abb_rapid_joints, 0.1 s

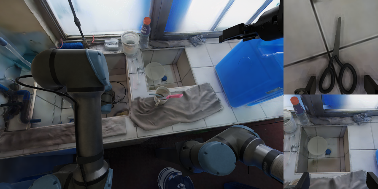R joints -74 -53 -111 -77 82 16, 371 -375 428, 51 -1 -86, -4 -100 -1, 87. L joints -97 -151 -117 -2 89 -78, 465 115 -288, 1 1 -100, 95 -32 1, 77. Camera 84 15 740, 38 -14 -92, -18 -98 8
T_ROB_R: MoveAbsJ [-74.1,-53.2,-111.3,-77.3,82.5,15.9], vmax, fine, tool0;
T_ROB_R: g_MoveTo 87.2;
T_ROB_L: MoveAbsJ [-96.6,-151.1,-117.2,-2.4,89.0,-78.3], vmax, fine, tool0;
T_ROB_L: g_MoveTo 76.8;

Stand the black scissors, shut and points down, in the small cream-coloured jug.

T_ROB_L: MoveAbsJ [-96.6,-151.1,-117.3,-2.3,89.1,-78.4], vmax, fine, tool0;
T_ROB_L: g_MoveTo 77.1;
